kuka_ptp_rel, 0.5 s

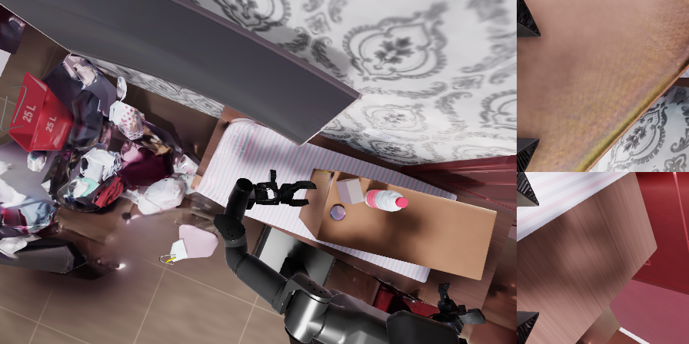R joints 59 -84 28 -111 -83 -53 -46, 171 -557 204, 54 -49 -69, -58 -81 13, 103. L joints -12 60 -46 -60 155 72 -12, 324 231 268, 37 -91 -19, 66 11 74, 103. Camera 270 483 1433, 4 2 -100, 40 -91 0

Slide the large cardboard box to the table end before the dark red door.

R: GRIP(102.8)
L: PTP_REL {A1 -0.35, A2 0.97, A3 -1.92, A4 -2.61, A5 1.60, A6 -1.77, A7 0.48}
L: GRIP(102.6)
